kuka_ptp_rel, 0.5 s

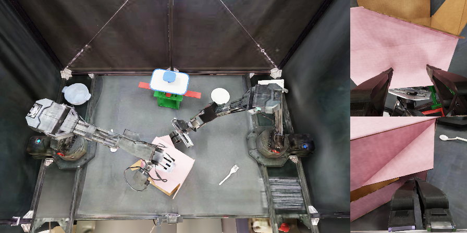R joints -17 24 34 117 52 -151, 0 29 56, -48 81 -34, 86 51 0, 0. L joints -17 13 0 11 76 103, -91 46 152, 15 -10 -98, 57 82 0, 58. Camera -308 4 1033, 42 -2 -91, -2 -100 1

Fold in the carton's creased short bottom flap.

R: PTP_REL {A1 0.65, A2 -0.02, A3 -0.09, A4 0.76, A5 -0.46, A6 -0.08}
L: GRIP(58.3)
